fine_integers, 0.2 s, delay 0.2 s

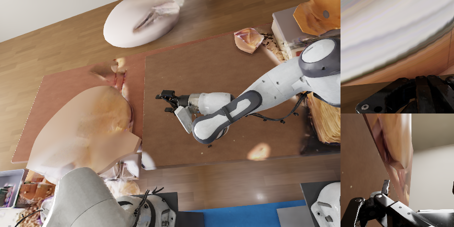R 467 262 109, 32 92 -22, 25 14 96, 88. L 153 729 -35, 93 -38 -3, -38 -93 0, 0. Camera -3 -2 856, 46 25 -85, -3 -95 -30
46720,26241,10872,6159,23046,19038,8780,15310,72860,-3490,20487,-4038,19799,0

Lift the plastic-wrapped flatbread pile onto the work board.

46717,26244,10868,6159,23047,19037,8780,16457,73119,2581,20016,-4037,20146,30
